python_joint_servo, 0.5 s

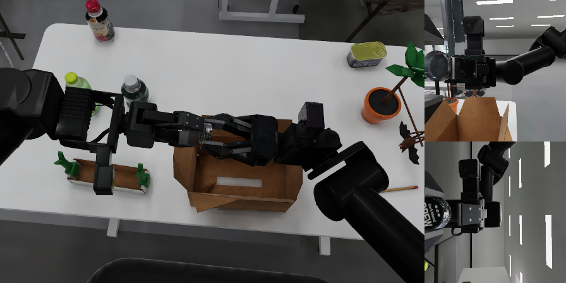R joints -33 -32 58 -83 -51 -18 55, 399 48 312, -9 98 17, 100 9 0, 37. L joints -32 48 -38 -88 -43 -62 -3, 399 70 314, 9 -98 -18, 0 18 -98, 61. Camera 140 4 896, 39 6 -92, 15 -99 0
right.servo_j([-0.569, -0.561, 1.018, -1.446, -0.894, -0.322, 0.964])
right.gripper.move(0.037)
left.servo_j([-0.556, 0.832, -0.668, -1.540, -0.753, -1.079, -0.052])
left.gripper.move(0.061)

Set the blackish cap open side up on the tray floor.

right.servo_j([-0.569, -0.561, 1.018, -1.446, -0.894, -0.321, 0.964])
right.gripper.move(0.024)
left.servo_j([-0.563, 0.817, -0.678, -1.540, -0.753, -1.076, -0.055])
left.gripper.move(0.040)
